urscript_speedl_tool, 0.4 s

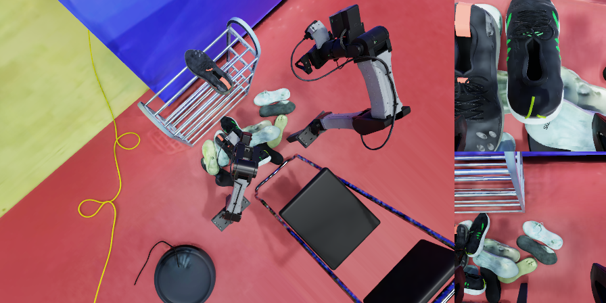R 304 711 409, -34 88 34, 72 0 70, 98. L 73 1213 142, -9 91 41, 67 -25 70, 98. Camera 1432, 0 100 6, 100 0 0

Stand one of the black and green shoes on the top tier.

speedl(in_tool([0.000, 0.000, 0.000, 0.00, 0.00, 0.00]), a=5) # right
rq_move(0) # right
speedl(in_tool([0.000, 0.011, 0.120, 0.00, 0.00, 0.00]), a=5) # left
rq_move(0) # left
